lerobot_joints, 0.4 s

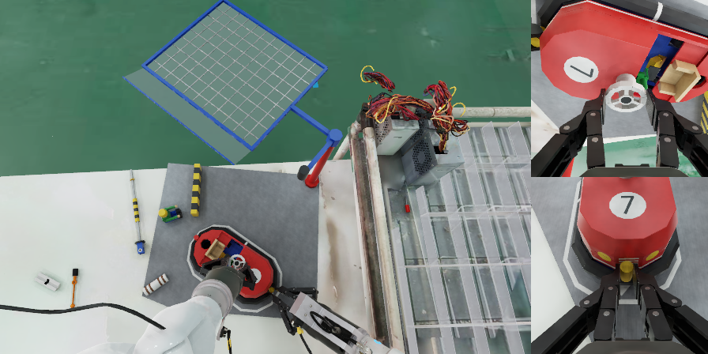R joints 64 -47 -73 68 -50 -22 2, 456 -30 51, 42 67 -61, 84 -53 -1, 13. L joints -114 81 105 -77 110 57 34, 515 65 111, 33 -11 -94, 26 97 -2, 41. Camera 447 23 918, 34 -3 -94, 3 -100 4
{"right_j1.pos": 63.5, "right_j2.pos": -47.4, "right_j3.pos": -73.4, "right_j4.pos": 67.6, "right_j5.pos": -49.7, "right_j6.pos": -21.7, "right_j7.pos": 2.1, "right_grip.pos": 13, "left_j1.pos": -113.5, "left_j2.pos": 80.9, "left_j3.pos": 105.2, "left_j4.pos": -76.8, "left_j5.pos": 109.6, "left_j6.pos": 56.9, "left_j7.pos": 33.8, "left_grip.pos": 41}

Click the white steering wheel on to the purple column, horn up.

{"right_j1.pos": 63.5, "right_j2.pos": -47.4, "right_j3.pos": -73.4, "right_j4.pos": 67.6, "right_j5.pos": -49.7, "right_j6.pos": -21.7, "right_j7.pos": 2.1, "right_grip.pos": 0, "left_j1.pos": -113.1, "left_j2.pos": 80.9, "left_j3.pos": 105.4, "left_j4.pos": -77.2, "left_j5.pos": 110.3, "left_j6.pos": 56.9, "left_j7.pos": 32.9, "left_grip.pos": 52}
